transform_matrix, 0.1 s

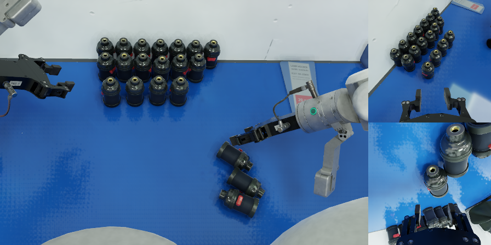R 403 -17 70, 24 55 -80, -58 74 34, 48. L 474 338 160, 45 -64 -62, -82 -58 0, 39. Camera 5 209 718, 55 -13 -83, -8 -99 11
right matrix: -0.779 -0.579 0.239 0.403 -0.381 0.741 0.552 -0.017 -0.497 0.339 -0.799 0.070; gripper: 0.048
left matrix: 0.356 -0.817 0.454 0.474 -0.503 -0.577 -0.644 0.338 0.787 0.001 -0.616 0.160; gripper: 0.039

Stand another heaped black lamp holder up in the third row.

right matrix: -0.652 -0.730 0.206 0.385 -0.567 0.650 0.506 -0.023 -0.503 0.213 -0.837 0.071
left matrix: 0.356 -0.817 0.454 0.474 -0.502 -0.576 -0.644 0.338 0.788 0.001 -0.616 0.160; gripper: 0.040
